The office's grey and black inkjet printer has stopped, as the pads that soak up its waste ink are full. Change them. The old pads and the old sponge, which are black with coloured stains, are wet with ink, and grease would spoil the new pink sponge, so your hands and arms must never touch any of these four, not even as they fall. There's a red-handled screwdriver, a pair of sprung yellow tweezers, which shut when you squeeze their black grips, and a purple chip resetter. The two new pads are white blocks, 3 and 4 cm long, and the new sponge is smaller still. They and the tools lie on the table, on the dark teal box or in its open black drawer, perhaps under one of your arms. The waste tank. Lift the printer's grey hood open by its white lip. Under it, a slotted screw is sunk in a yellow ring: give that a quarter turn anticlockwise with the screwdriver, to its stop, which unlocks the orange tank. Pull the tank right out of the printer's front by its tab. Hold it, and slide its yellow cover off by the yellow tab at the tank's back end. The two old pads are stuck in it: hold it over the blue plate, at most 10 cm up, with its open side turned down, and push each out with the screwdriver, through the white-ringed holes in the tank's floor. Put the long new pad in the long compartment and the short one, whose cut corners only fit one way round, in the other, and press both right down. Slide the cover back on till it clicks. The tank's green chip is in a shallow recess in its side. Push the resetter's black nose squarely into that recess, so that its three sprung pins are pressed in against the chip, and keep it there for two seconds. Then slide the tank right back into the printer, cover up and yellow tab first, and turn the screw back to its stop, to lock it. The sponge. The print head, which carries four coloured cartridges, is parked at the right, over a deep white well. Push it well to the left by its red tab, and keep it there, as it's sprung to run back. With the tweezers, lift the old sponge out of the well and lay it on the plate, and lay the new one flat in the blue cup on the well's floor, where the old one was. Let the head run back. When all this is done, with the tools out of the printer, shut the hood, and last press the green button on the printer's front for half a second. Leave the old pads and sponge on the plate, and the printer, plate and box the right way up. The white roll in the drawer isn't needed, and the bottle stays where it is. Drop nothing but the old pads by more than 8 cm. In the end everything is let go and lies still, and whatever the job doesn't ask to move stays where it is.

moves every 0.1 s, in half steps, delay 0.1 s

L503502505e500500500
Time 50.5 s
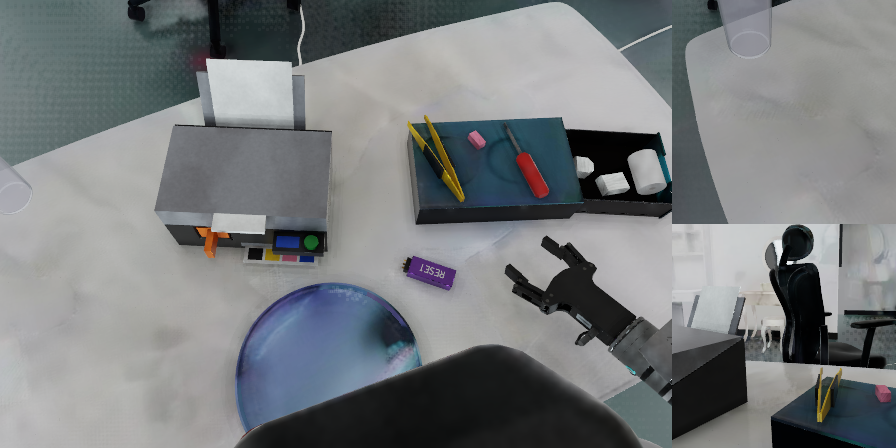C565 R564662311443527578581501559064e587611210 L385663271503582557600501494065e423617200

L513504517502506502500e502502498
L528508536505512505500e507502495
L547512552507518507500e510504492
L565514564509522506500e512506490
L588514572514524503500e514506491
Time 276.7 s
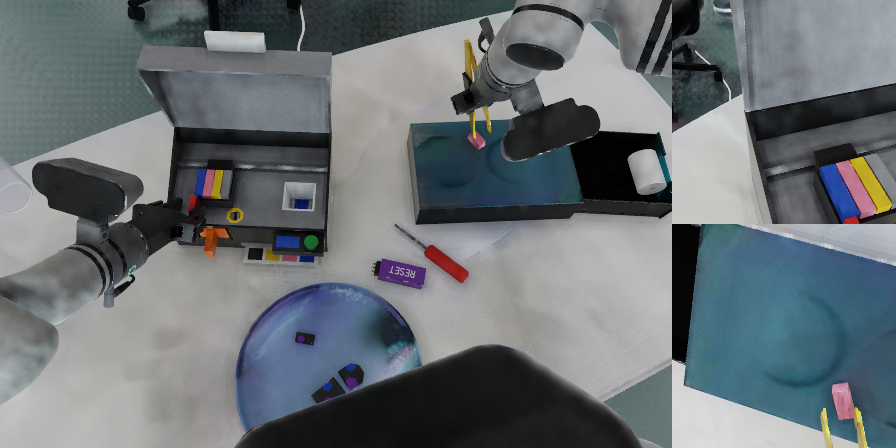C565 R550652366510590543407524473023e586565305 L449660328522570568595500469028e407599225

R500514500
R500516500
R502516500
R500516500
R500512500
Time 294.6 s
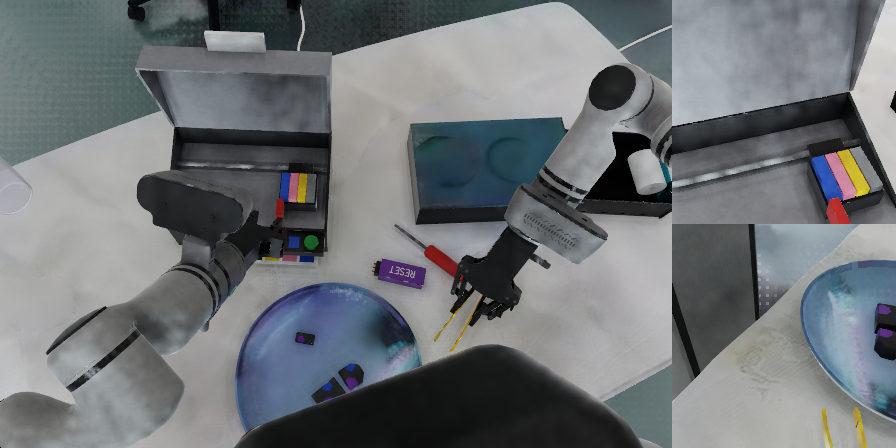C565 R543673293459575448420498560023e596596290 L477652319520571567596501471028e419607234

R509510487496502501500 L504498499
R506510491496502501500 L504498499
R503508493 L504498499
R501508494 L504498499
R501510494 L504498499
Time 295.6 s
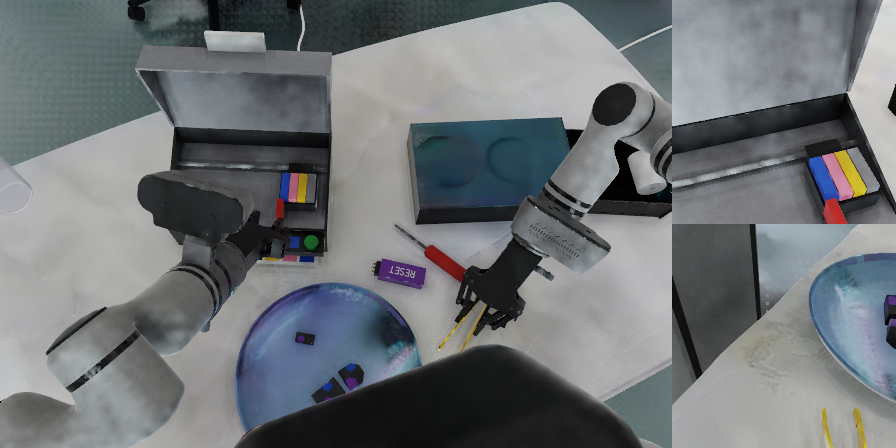C565 R545678291457573446421499562023e595598289 L477652319521571567595500470028e419607234

R500510498 Le493492503
R500510498
R500510498
R500510498498500502500
R500510498
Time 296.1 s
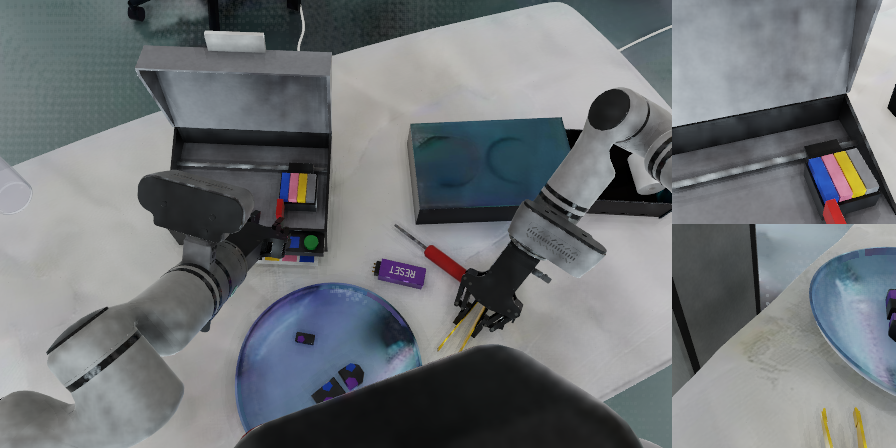C565 R545680291457572446422499562023e594599289 L478652319521571567595500470028e419606235

R499508496
R501504496
hold
hold
hold
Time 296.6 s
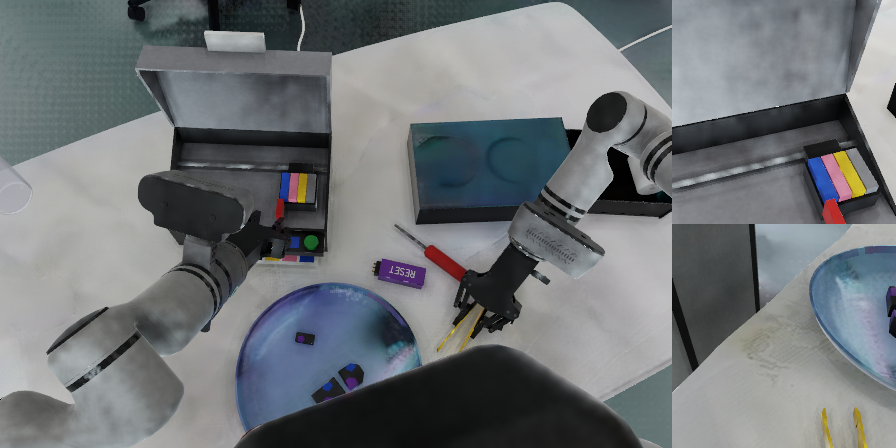C565 R545681291456572446422499562023e593599290 L478652319521571567595500470028e418606235

R500500498500500498520 L498490508500500498472
R500500498500500498520 L497482516502498498472
R502500500500500500512 L494476521504498501484
L494478519
L494478519
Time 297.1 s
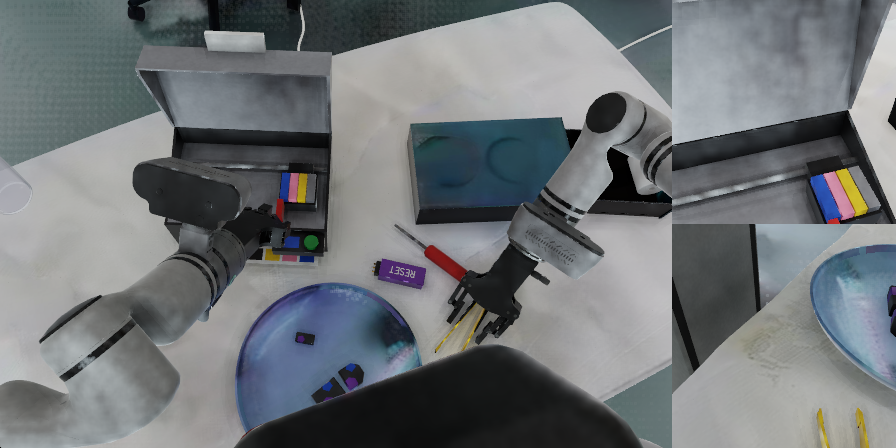C565 R545681291457572446422499562042e593599290 L478648322521570568596500471000e418605237

L495480517502498502500
L495480517
L495484515502498500500
L495482515
L493480517502498500500
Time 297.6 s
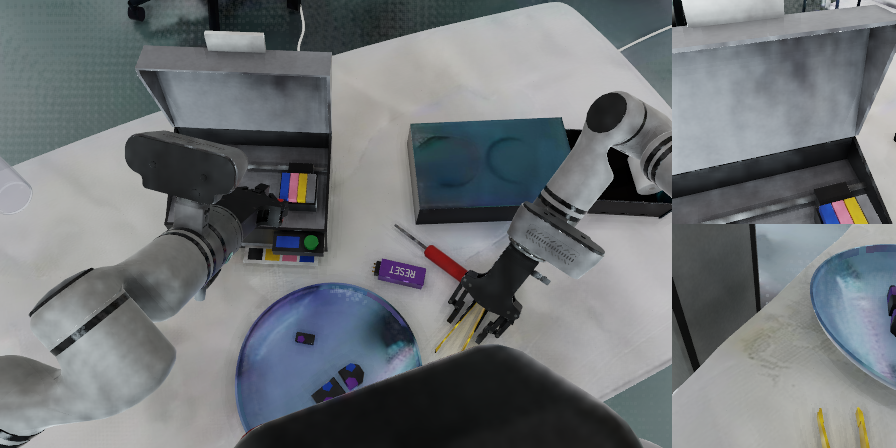C565 R545681291456572446422499562042e593599290 L477643326520569569596500472000e419602241

L492478521
L492480519504500501500
L492478519
L494478519
L494478521502500500500
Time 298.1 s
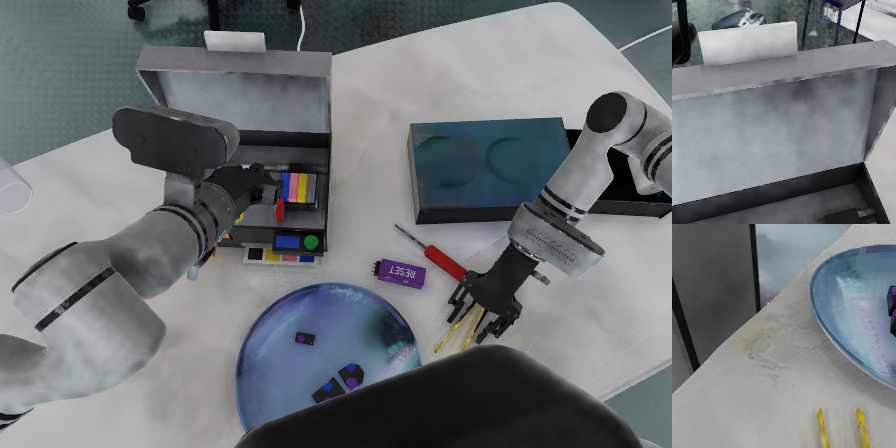C565 R545681291456572446422499562042e593599290 L476637331520567571596501472000e418599244

L495484515
R503464505 L487458536509500498500
R508426510 L482430560513502494500
R510448510 L482444551511500496500
R507486505 L490470529506500499500
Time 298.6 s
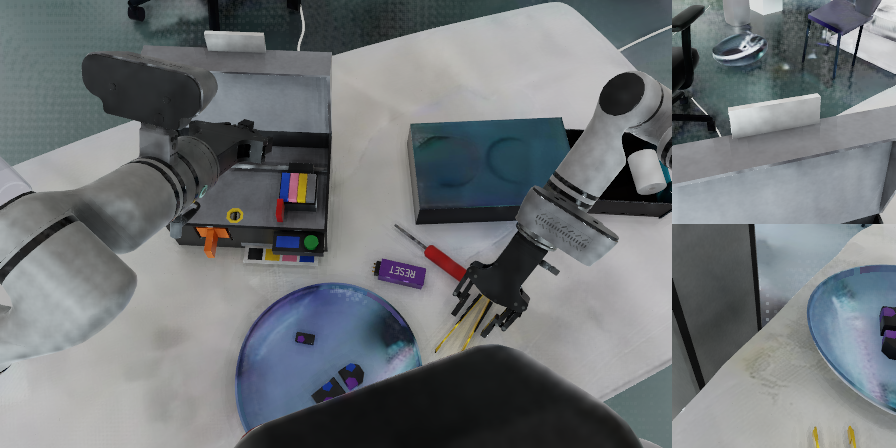C565 R545673292456572446422499562042e596596290 L473627340523562575596500471000e417594247

L494480519504502499500
L492476521507502497500
L490478520506500499500
L490482520506500499500
L492480519
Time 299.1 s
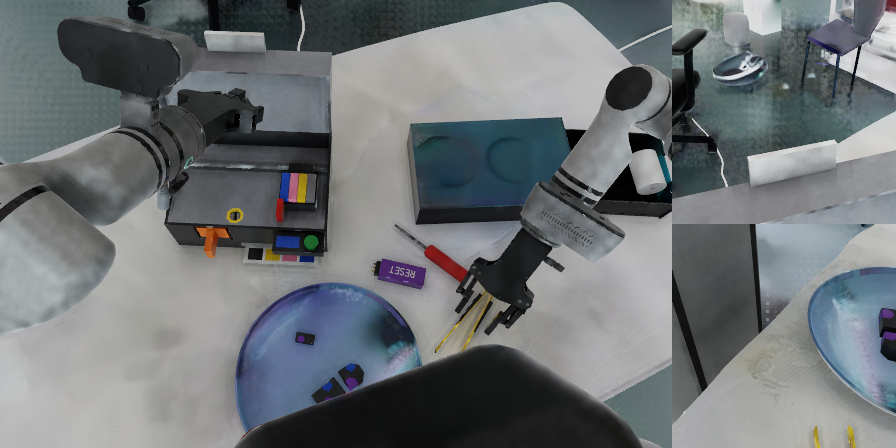C565 R546672292456572446422499562042e597595290 L472621346524558578595500470000e416591248

L492480519505500497500
L492478521507500497500
L492480521506500499500
L490480522506500499500
L495486515
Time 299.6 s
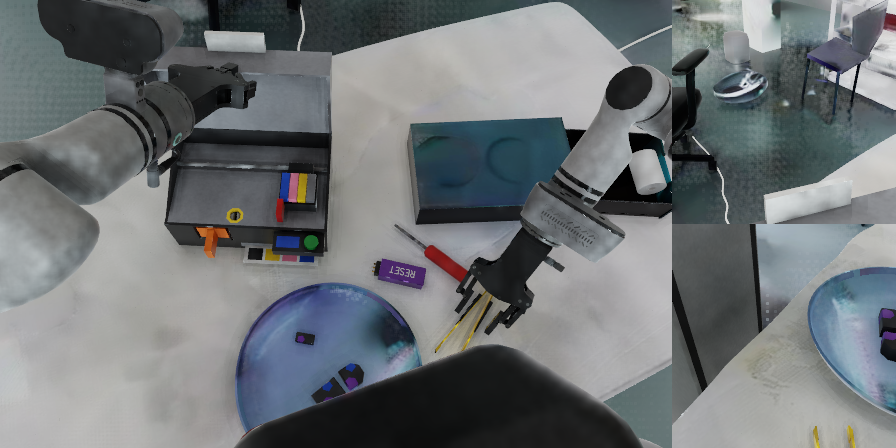C565 R546672292456572446422499562042e597595290 L470615351526553581595500469000e416590248

L495498517504500499500
L497500524
L497504526
L502512521
L505522517
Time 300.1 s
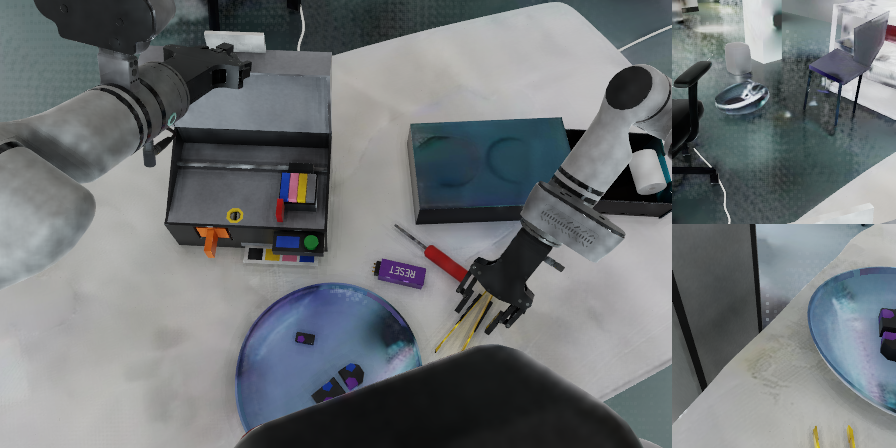C565 R546672292456572446422499562042e597595290 L469614356526551582595500470000e417590249

L504522511
L502516502502500498500
L501516496504500499500
L497516483506500499500
L499510473509500498500
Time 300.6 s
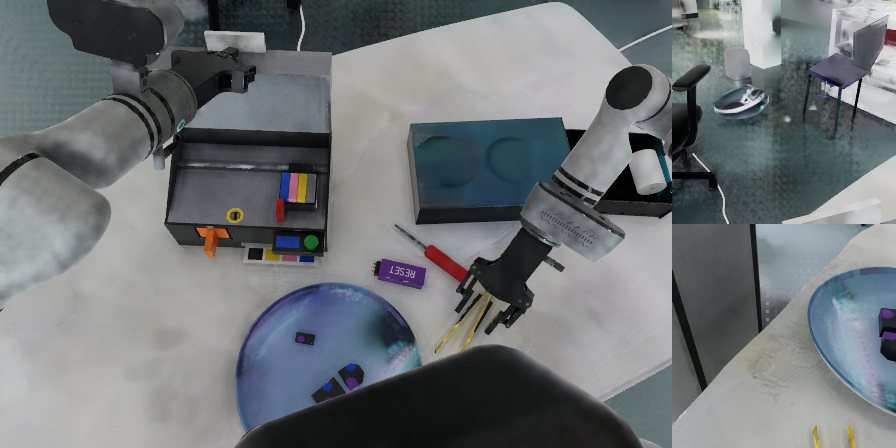C565 R546672292456572446422499562042e597595290 L470618357527548584595501469000e418593248

L496512469509498496500
L496512479
L496514479505498497500
L495516473507500497500
L494518470507500497500
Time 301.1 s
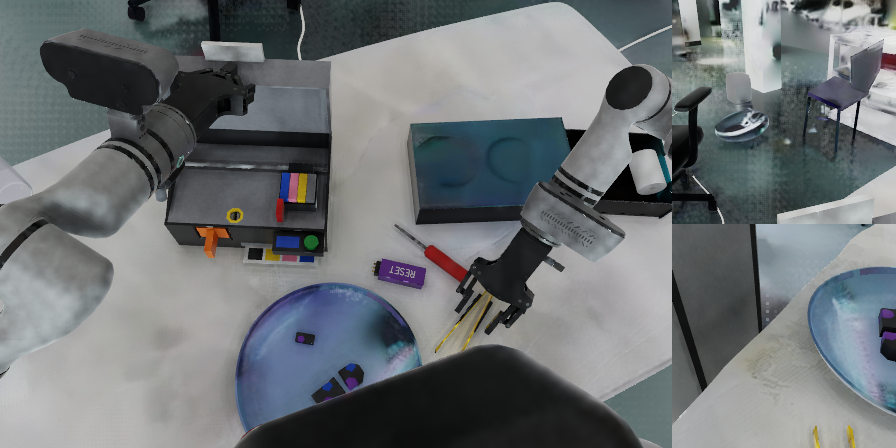C565 R546672292456572446422499562042e597595290 L470618351528540587595501469000e417601239

L493518472507498497500
L495520473507498497500
L495522473509498498500
L494522470509498498500
L495524473507500495500
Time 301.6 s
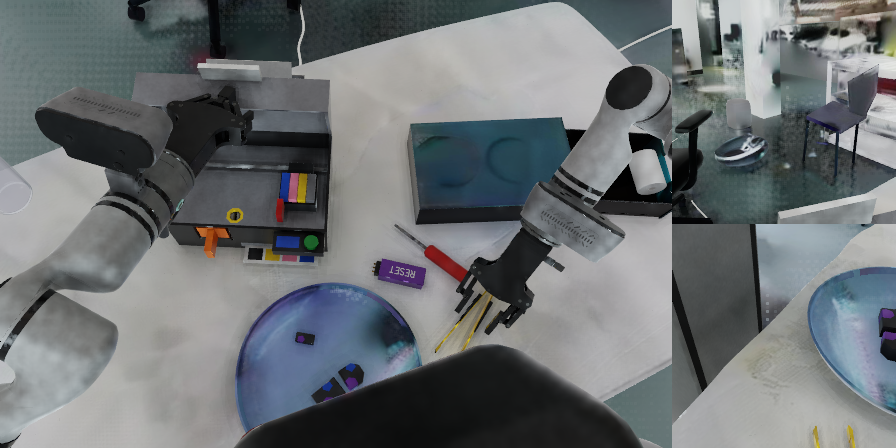C565 R546672292456572446422499562042e597595290 L470620345529530591595501469000e418609227

L495524475507500495500
L493526474507498497500e529534447
L493528474507498497500e533534445
L492526476505496495500
L493524474
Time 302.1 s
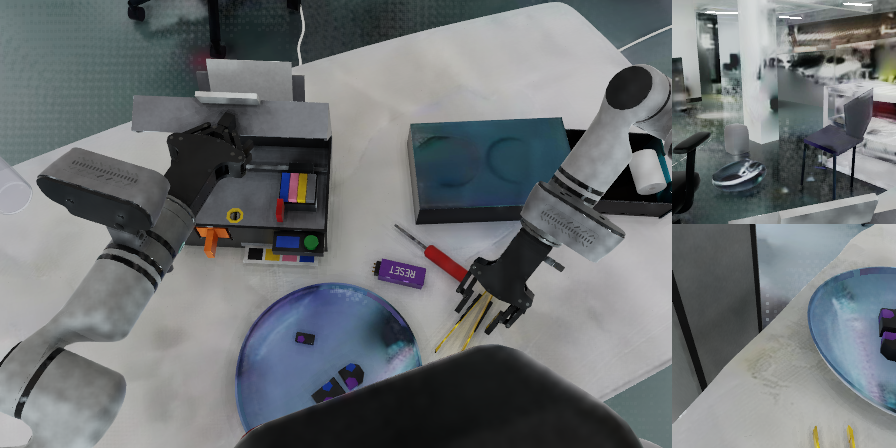C565 R546672292456572446422499562042e597595290 L469623338530521593595501469000e422616215

L493520472
L493516472
L493510472
L492510478
L493516482e516508472
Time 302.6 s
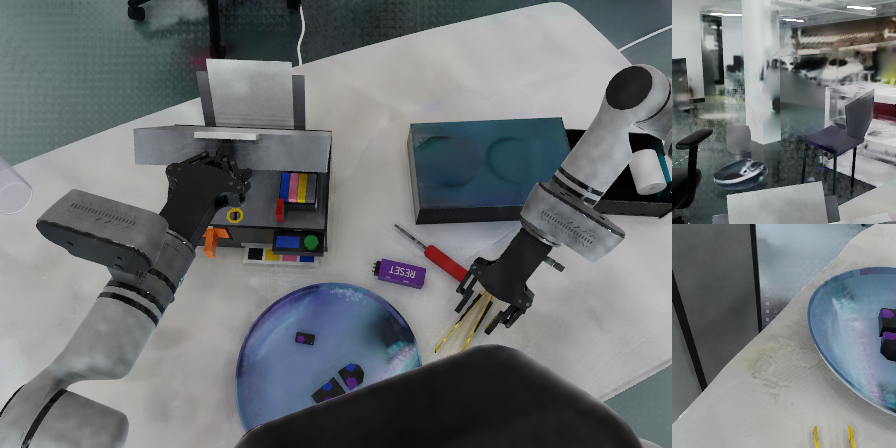C565 R546672292456572446422499562042e597595290 L469627331530521593595500470000e424618206

L495522483e518508471
L498524481
L498526481
L495524483
L494526487
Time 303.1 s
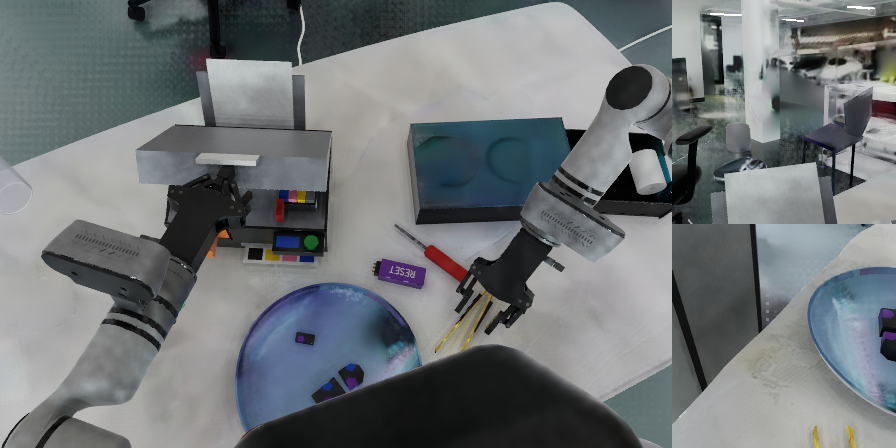C565 R546672292456572446422499562042e597595290 L469632327530521593595500470000e427619200

L494530487
L494530487
L494530487
L496526487
L496528489
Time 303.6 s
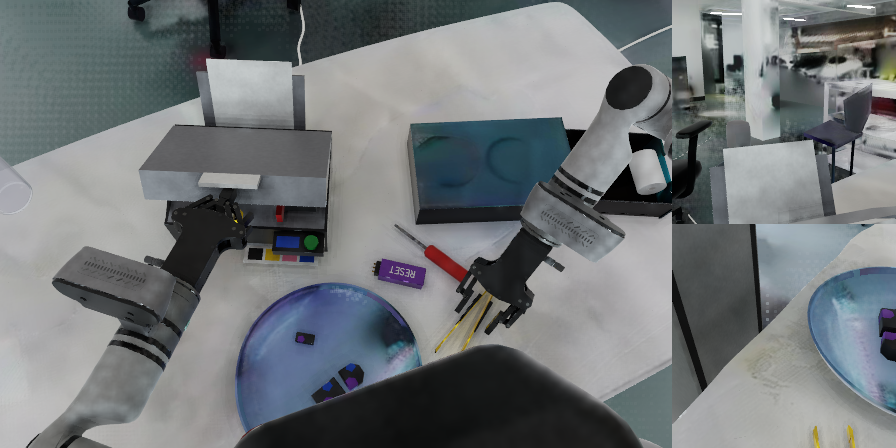C565 R546672292456572446422499562042e597595290 L468638323530521593595500470000e427619196

L496530491
L495532493
L497530493
L497526493
L499526494
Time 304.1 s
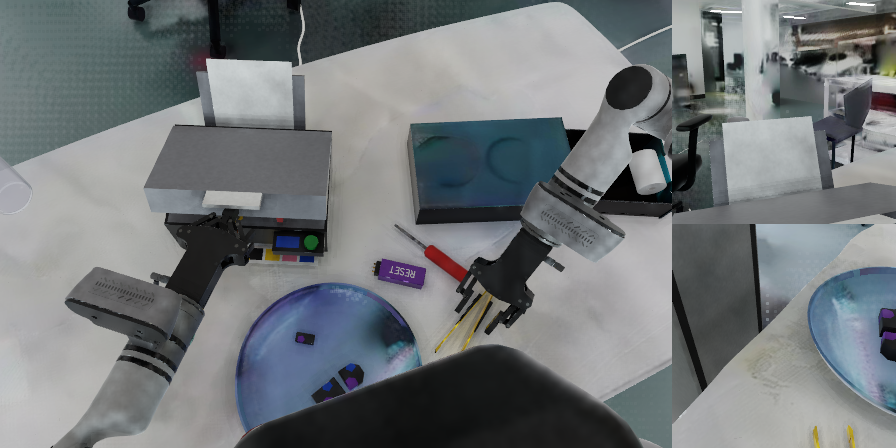C565 R546672292456572446422499562042e597595290 L468646321529521593595500470000e428619195

L499528496
L498530498
L500528498
L502516500
L502516502e494498511
